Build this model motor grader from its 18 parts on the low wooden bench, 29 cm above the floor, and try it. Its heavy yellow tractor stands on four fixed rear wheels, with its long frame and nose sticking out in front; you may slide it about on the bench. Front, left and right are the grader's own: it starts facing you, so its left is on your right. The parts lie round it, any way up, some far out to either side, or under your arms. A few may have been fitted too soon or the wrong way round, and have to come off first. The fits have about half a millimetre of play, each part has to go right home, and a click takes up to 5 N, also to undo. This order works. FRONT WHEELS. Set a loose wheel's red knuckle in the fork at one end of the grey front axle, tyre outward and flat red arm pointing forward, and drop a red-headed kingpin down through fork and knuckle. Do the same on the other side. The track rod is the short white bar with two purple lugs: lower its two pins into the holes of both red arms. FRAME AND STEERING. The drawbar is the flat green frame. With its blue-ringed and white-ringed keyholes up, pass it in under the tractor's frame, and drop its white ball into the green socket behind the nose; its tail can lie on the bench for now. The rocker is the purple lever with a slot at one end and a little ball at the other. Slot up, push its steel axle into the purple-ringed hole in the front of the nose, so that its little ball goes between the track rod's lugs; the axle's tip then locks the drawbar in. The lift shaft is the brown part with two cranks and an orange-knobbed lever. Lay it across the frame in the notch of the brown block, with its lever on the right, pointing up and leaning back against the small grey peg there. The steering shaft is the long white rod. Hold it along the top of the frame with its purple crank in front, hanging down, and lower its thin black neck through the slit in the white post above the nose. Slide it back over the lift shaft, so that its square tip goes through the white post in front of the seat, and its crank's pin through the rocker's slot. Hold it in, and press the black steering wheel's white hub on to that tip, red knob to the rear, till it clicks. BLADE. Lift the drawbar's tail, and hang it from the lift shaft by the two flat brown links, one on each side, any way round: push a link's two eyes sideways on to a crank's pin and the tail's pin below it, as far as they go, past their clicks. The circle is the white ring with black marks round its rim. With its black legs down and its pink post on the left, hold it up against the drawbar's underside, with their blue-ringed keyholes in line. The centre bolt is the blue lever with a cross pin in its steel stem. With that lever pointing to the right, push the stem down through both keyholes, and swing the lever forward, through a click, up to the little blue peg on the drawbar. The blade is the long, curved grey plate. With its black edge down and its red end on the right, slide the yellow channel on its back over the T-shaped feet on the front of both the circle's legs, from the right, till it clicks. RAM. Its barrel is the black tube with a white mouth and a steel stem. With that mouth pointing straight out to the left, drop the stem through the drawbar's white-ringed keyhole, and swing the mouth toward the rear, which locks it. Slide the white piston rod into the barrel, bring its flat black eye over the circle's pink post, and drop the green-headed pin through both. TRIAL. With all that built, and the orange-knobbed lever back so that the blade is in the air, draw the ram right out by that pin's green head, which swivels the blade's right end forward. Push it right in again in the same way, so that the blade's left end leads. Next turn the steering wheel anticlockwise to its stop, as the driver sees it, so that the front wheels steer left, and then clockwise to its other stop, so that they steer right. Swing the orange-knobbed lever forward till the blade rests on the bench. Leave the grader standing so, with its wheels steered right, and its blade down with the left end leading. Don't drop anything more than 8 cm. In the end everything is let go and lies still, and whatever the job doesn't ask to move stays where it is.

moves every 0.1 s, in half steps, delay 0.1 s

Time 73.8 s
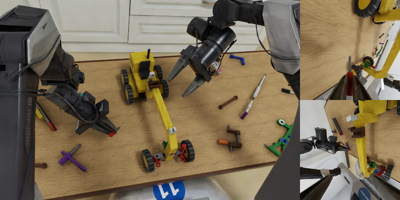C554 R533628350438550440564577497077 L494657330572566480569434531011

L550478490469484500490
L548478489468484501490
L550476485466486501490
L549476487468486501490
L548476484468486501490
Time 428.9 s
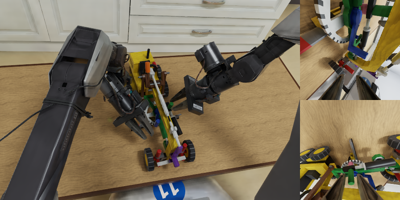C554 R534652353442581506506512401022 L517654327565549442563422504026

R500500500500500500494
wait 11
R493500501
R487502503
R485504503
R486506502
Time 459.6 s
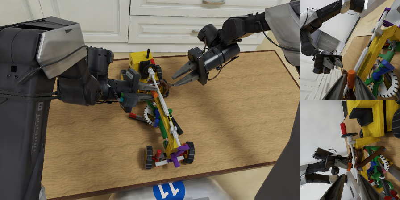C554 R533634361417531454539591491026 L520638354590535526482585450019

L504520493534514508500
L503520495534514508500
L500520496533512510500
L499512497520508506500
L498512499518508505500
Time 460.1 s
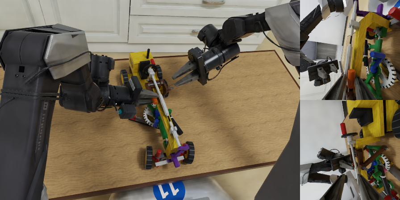C554 R533634361417531454539591491026 L521642353590535526470593478019

L497512501524510506500
L497512501521508504500
L498512504522508505500
L497514505528510507500
L497512505521506506500
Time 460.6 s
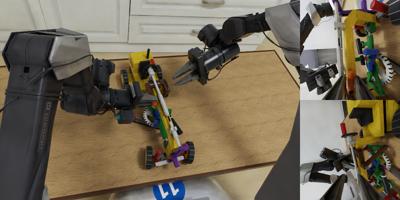C554 R533634361417531454539591491026 L521646352590535525464593500019

L496506507508502502500
L495502504
L495500504
L496502503
L496500503
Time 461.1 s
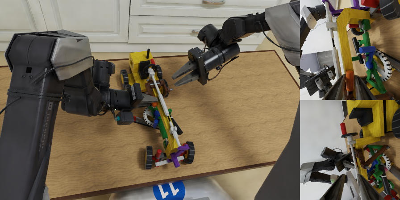C554 R533634361417531454539591491026 L521647353590535526463593506019

L496500503
hold
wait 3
R521488506 L500500500500500500506
R541478512498496499500 L500500500500500500506
R542470492495494497500 L496498498
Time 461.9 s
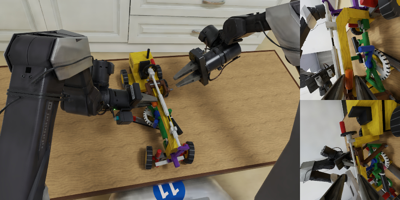C554 R536633361418531453540591491026 L521647353590535526463593507022

R532474469494492495500 L494496495
R516484468493492496500 L481492493
R505486487 L471486492
R498494499 L457468487502494501500
L454456485504492502500
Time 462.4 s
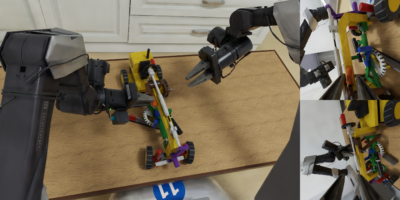C554 R542629357421532448543590489026 L517645352590534526463593507024

L462452487504492502500
L473454491504492502500
L483460489504492502500
L487466491504492502500
L488472492504492502500
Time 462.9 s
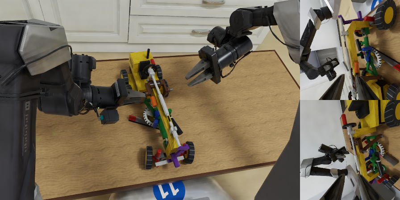C554 R542629358420532448543590489026 L511636348588535531461592506024

L490478493502494501500
L493480492
L492482494502496501500
L492484494
L494484495500494500500
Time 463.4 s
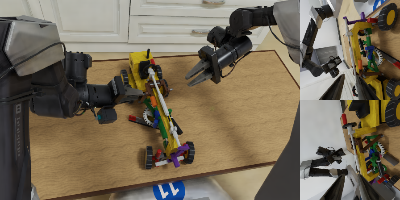C554 R542629357420531448542590489026 L509632347587535535460592506024

L495488497
L497492496
hold
hold
hold
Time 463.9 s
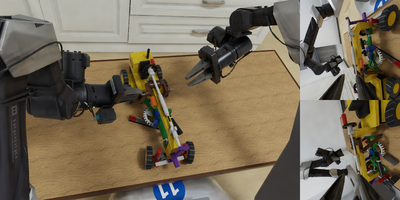C554 R542629357420531448542590489026 L508630346586535537460592505024

hold
hold
hold
hold
hold
hold
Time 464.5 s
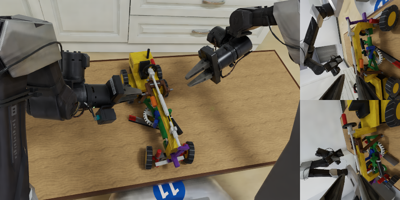C554 R542629357420531448542590489026 L508630346586535537460592505024

hold
hold
hold
hold
hold
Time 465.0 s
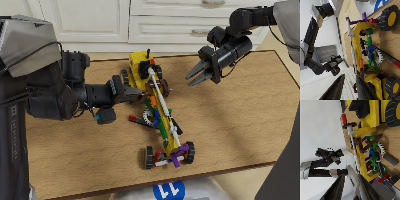C554 R542629357420531448542590489026 L508630346586535537460592505024

hold
hold
hold
hold
hold
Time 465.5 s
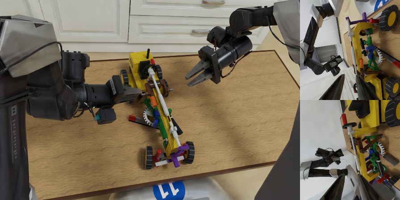C554 R542629357420531448542590489026 L508630346586535537460592505024

done
